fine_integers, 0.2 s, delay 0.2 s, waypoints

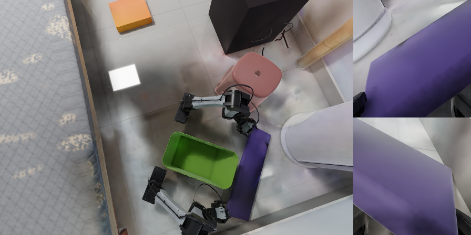R 483 -250 56, 86 38 -35, 48 -83 28, 77. L 481 285 69, 89 -32 -32, -43 -84 -34, 78. Camera 47 -11 1180, -7 18 -98, 93 36 0
48279,-24963,5586,-23646,-8812,-17564,7678,48119,28507,6935,-23830,8876,-18285,7805

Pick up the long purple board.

48823,-21959,6986,-22730,-9323,-18473,5666,48239,24903,7735,-23305,9915,-19323,5670
